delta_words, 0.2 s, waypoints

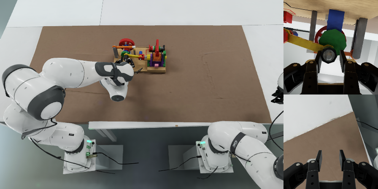R 717 906 390, 2 100 0, -42 1 -91, 38. L -128 932 693, 4 28 96, -99 15 0, 36. Camera 1049, -2 91 42, 100 2 0

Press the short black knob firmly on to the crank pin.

R right 0 open 1 L left 7 down 2 away 1 tipleft 1 close 1
